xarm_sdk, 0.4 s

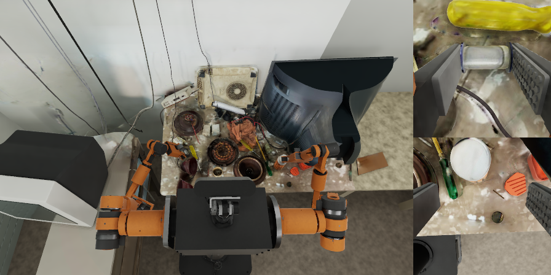R 375 -407 192, 26 -1 -97, -3 -100 0, 73. L 513 175 21, 23 -48 -85, -90 -44 0, 40. Camera -143 45 1460, 47 0 -88, -1 -100 -1
right.set_servo_cartesian([374.9, -407.4, 192.3, -179.9, -14.9, -1.9])
right.set_gripper_position(850)
left.set_servo_cartesian([512.6, 174.5, 21.1, 179.9, -32.2, -63.7])
left.set_gripper_position(473)

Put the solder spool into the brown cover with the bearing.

right.set_servo_cartesian([374.9, -407.4, 192.3, -180.0, -14.9, -1.9])
left.set_servo_cartesian([513.4, 175.9, 22.2, 180.1, -31.9, -63.5])
left.set_gripper_position(413)
